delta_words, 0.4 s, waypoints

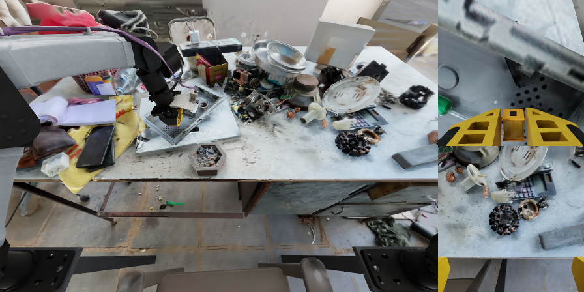R 475 129 257, -1 86 51, 100 0 1, 93. L -144 392 382, 20 98 1, -18 4 -98, 15. Camera 440, 0 82 58, 100 0 0

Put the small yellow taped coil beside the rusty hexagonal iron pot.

R right 0 L right 45 up 61 near 38 ccw 3 tipright 2 close 15
